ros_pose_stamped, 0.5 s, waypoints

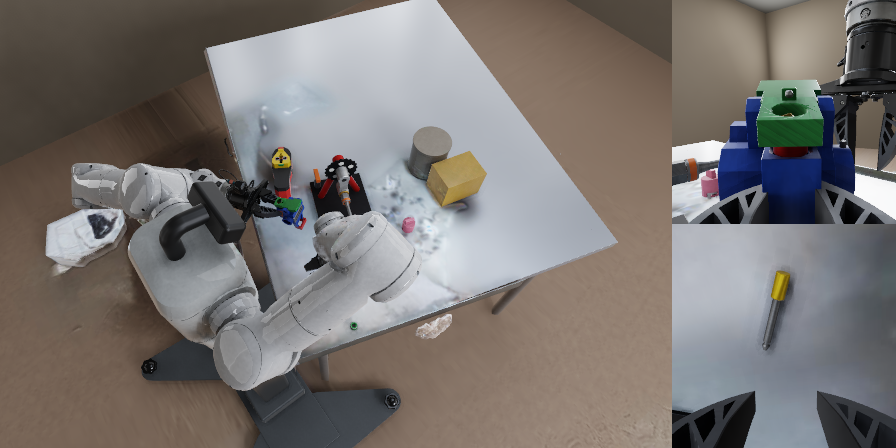R 283 -16 108, 5 22 -97, -99 15 -2, 34. L 264 187 136, 52 -85 13, -85 -53 -4, 25. Camera -6 -449 1199, 30 41 -86, 81 -59 0
right_pose: {position: {x: 0.2825, y: -0.0162, z: 0.1078}, orientation: {x: -0.647, y: 0.754, z: 0.066, w: 0.091}}
right_gripper: {position: 0.0339}
left_pose: {position: {x: 0.2640, y: 0.1869, z: 0.1355}, orientation: {x: 0.570, y: -0.335, z: 0.662, w: 0.353}}
left_gripper: {position: 0.0251}

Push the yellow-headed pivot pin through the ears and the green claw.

right_pose: {position: {x: 0.2759, y: -0.0673, z: 0.0435}, orientation: {x: -0.544, y: 0.832, z: 0.062, w: 0.092}}
right_gripper: {position: 0.0326}
left_pose: {position: {x: 0.2641, y: 0.1869, z: 0.1358}, orientation: {x: 0.569, y: -0.335, z: 0.662, w: 0.353}}
left_gripper: {position: 0.0000}
